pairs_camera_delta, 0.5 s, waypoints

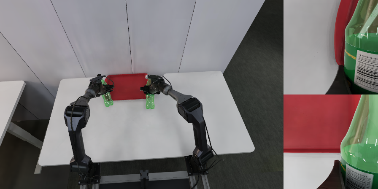R 57 -23 1169, -20 15 97, 98 6 19, 60. L -264 -21 1181, 1 10 99, 93 -36 3, 59. Camera 1094, -1 -56 -83

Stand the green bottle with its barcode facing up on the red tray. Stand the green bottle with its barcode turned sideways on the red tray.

R: position x=-64 y=-89 z=-4 rotation rx=+34.1 ry=-16.2 rz=-7.1 grip=-41 | L: position x=+35 y=-82 z=-1 rotation rx=+34.6 ry=+3.1 rz=+14.0 grip=-41
